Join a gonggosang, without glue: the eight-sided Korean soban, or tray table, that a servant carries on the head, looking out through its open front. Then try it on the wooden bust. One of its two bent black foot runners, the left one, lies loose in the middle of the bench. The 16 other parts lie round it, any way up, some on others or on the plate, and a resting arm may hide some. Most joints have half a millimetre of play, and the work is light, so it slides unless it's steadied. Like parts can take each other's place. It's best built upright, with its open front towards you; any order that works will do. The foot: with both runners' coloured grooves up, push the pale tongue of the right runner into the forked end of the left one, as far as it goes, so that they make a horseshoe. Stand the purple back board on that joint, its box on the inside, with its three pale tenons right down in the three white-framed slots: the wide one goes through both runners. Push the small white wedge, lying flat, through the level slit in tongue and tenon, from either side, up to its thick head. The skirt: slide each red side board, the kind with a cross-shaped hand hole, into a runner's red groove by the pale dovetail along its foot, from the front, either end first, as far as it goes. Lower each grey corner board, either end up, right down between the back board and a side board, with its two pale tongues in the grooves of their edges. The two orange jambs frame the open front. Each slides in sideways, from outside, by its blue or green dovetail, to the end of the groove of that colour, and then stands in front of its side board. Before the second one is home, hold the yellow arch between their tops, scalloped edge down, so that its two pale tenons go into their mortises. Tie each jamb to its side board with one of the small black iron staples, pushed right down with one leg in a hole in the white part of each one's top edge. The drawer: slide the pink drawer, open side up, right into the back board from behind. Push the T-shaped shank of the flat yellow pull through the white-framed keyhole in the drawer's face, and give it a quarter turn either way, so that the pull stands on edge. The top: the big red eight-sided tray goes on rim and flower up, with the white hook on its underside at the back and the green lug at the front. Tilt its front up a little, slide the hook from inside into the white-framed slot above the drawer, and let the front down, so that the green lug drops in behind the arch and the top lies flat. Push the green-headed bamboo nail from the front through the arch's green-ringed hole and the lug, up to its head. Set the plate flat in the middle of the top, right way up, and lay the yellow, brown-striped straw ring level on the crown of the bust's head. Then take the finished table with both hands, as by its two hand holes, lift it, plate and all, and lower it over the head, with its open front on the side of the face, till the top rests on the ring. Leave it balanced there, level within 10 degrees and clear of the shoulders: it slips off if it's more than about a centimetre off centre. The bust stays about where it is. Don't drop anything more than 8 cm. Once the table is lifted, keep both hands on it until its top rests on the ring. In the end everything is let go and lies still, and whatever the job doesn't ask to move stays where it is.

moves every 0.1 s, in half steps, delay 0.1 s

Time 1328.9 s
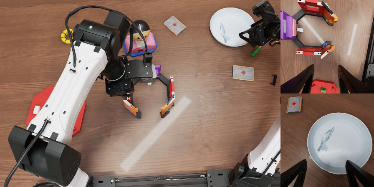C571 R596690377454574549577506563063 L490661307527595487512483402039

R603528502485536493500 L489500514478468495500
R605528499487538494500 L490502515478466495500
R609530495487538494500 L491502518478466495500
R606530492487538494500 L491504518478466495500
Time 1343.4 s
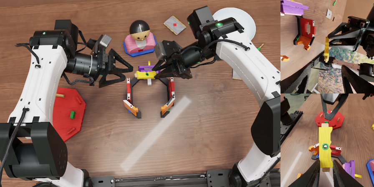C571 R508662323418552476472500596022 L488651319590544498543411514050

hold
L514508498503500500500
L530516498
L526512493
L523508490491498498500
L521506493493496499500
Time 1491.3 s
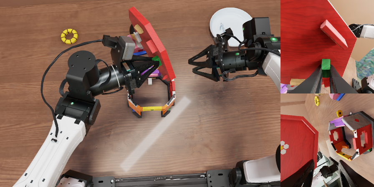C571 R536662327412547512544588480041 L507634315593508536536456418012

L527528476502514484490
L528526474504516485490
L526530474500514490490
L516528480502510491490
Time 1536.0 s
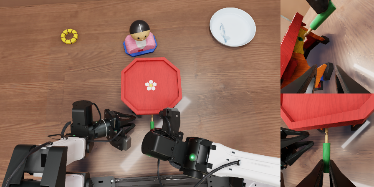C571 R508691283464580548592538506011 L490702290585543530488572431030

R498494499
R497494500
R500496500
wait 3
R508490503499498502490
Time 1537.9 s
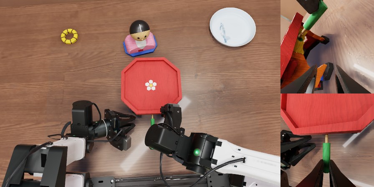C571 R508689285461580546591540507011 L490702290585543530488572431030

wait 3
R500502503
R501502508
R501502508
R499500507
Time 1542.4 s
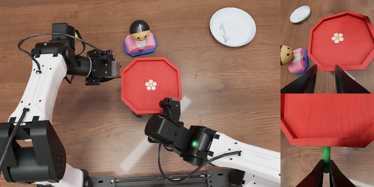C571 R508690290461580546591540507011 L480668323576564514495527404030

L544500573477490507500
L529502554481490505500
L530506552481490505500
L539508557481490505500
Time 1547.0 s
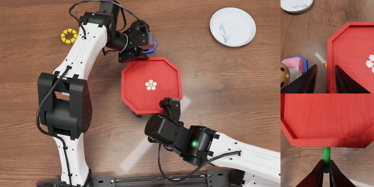C571 R508690290462580546592540507011 L502678344570572501500502400030

L507524488493498502500
L507526491493498502500
L506526489493498502500
L506528489493498502500
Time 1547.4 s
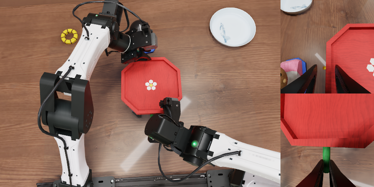C571 R508690290462580546592540507011 L504679343570572501500502400030

L506532489493498502500
L506532489493498502488
L504532488493498502488
L502530488493498502488
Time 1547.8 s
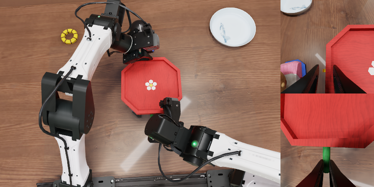C571 R508690290462580546592540507011 L505679343570571501499502400021

L499528489492496504493
L497526490492498504500
L497526490493498502500
L499520492494498501500
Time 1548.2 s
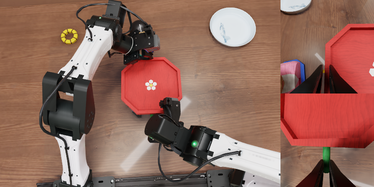C571 R508690290462580546592540507011 L506681343570572501500501400012

L498516493
L496516492495498503500
L495516493496500505500
L495516493496500505500
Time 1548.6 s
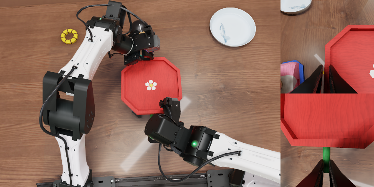C571 R508690290462580546592540507011 L506681343571571501500501400012

L495516493496500505500
L495516493496500505500
L495516493496500505488
L495516493496500505488
L494516495498500506500
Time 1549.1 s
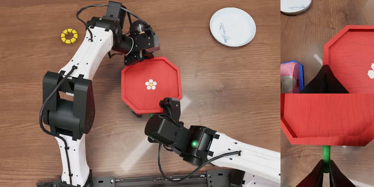C571 R508690290462580546592540507011 L506681343571570500500500400000

L494516495498500506500
L494516495498500506500
L494516495498500506500
L492516497498500506500
L494516495498500506500
L494516495498500506500
L492516497498500506500
L492516497498500506500
L492516497498500506500
L494516495498500506500
L492516497498500506500
R500500503 L494516495498500506500
R501500506 L492516497498500506500
R501500508 L492516497498500506500
R501500511 L492516497498500506500
R500500513 L492516497498500506500
R500500516 L494516495498500506500
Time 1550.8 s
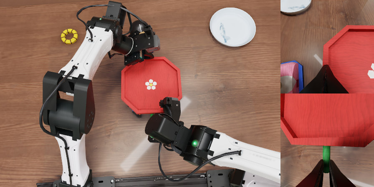C571 R508690290461580545591540508011 L506681343571570500500500400000

R501500518 L492516497498500506500
R500500500500500500490 L494516495498500506500
R500500500 L494516495498500506500
L492516497498500506500
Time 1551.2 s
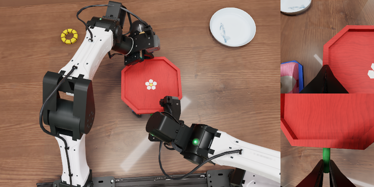C571 R508689291461580544591540508011 L506681343571570500500500400000

L494516495498500506500
R502500504 L494516495498500506500
R501500506 L492516497498500506500
R499500507 L492516497498500506500
R499500507 L494516495498500506500
R500500510 L492516497498500506500
R498500512 L494516495498500506500
R498500512 L494516495498500506500
R500500510 L492516497498500506500
R500500510 L492516497498500506500
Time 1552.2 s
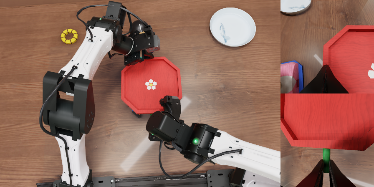C571 R508689291460581544591541508011 L506681343571570500500500400000

R500500510 L492516497498500506500
R500500510 L494516495498500506500
R498500509 L492516497498500506500
R498500509 L492516497498500506500
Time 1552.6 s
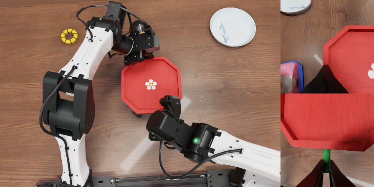C571 R508689291460581544591541508011 L506681343571570500500500400000

R499500507 L494516495498500506500
R499500504 L492516497498500506500
L492516497498500506500
L492516497498500506500
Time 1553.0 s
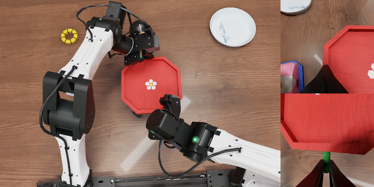C571 R508689292461581544591540507011 L506681343571570500500500400000

L492516497498500506500
L492516497498500506500
R500500503 L492516497498500506500
R499500507 L494516495498500506500
R500500510 L492516497498500506500
R500500510 L494516495498500506500
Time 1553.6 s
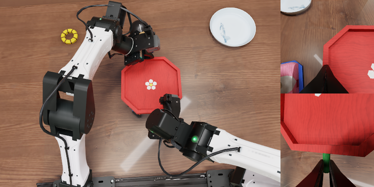C571 R508689292461580545591540507011 L506681343571570500500500400000

R500500510 L492516497498500506500
R500500510 L492516497498500506500
R500500510 L494516495498500506500
R500500510 L492516497498500506500
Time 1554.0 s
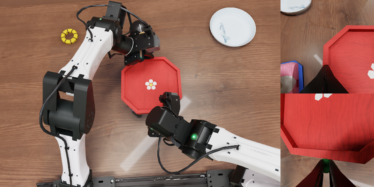C571 R508689294461580545591540508011 L506681343571570500500500400000

R500500510 L492516497498500506500
R500500510 L492516497498500506500
R503500510 L492516497498500506500
R503500510 L492516497498498506500
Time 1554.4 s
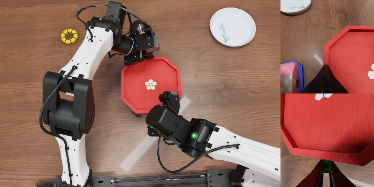C571 R508689294460581544591540508011 L506681343571570500500500400000

R503500510 L492514497498498506500
R503500510 L494516495498500506500
R503500510 L494514495498500506500
R503500510 L494514495
R502500504500502500514 L494514495
R498500499500500500514 L494514495
R498500499500500500512 L499486504503500500500
R498500493 L504456514511500493500
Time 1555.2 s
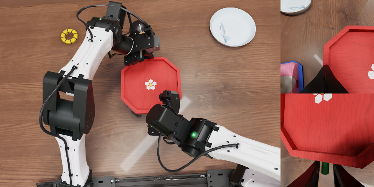C571 R508689295461580545591540508024 L506681343571570500500500400000

R496502492 L508442519515500491500
R502490491499500502500 L495438519513500493500
R510480490500504503500 L484430518512498494500
R514470486 L481416518515500494500
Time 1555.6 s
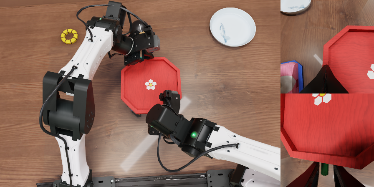C571 R508689295462580546592540508024 L506681342571570500500500400000

R515460481501502506500 L481404518516500492500
R513452477498502509500 L469420524517488495540
R514448470498500509500 L459444523512474497540
R516438480503494500521 L436450526511464496540
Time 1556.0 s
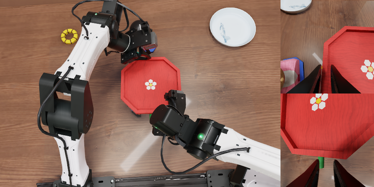C571 R512684294464581547593537506024 L503677343570571501503498400027

R518430494506488492521 L419448528507456495540
R510440500509486492510 L430446526507462495540
R517452511508482486500 L430446526507466495525
R529462521506482479500 L429450528508468493509
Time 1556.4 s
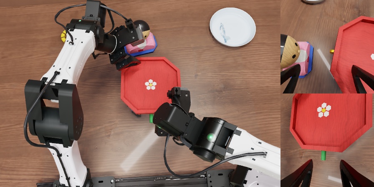C571 R515675293467581548594532511045 L492678346567573514522498402087

R536462529507480475500 L418452532509466495500
R535468533506476474500 L413462533509466495500
R537476534503474474500 L418470532507468495500
R538482535500472474500 L420476531507470495500
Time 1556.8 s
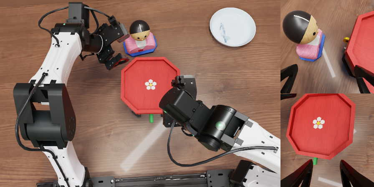C571 R521668300474583550596519518045 L480679350564573524539497408092

R525488520499474482500 L439472526507476495500
R526494526497472482500 L436476526507476495500
R534500532495472481500 L431476529507476495500
R541500545497472478500 L417480534508472496500
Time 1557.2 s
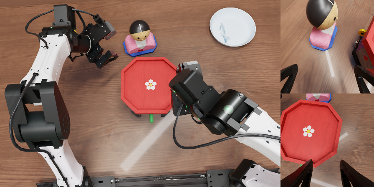C571 R527665307480584551597509525045 L471681354560573531549497413092

R523502523495474483500 L436480526507480498500
R520504523496474486500 L440482531507480498500
R521508532496474486500 L436480539508480496500
R530508546496476486500 L420476549512474497500
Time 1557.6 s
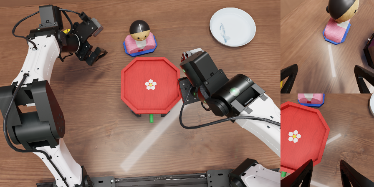C571 R535664316486586550594496533045 L460682357555573540560498420092

R517508536497476490500 L429468548514478498500
R518510535497476490500 L427466547514476498500
R523514539494474488500 L425472550514476498500
R531518550494474485500 L411480552512472497500
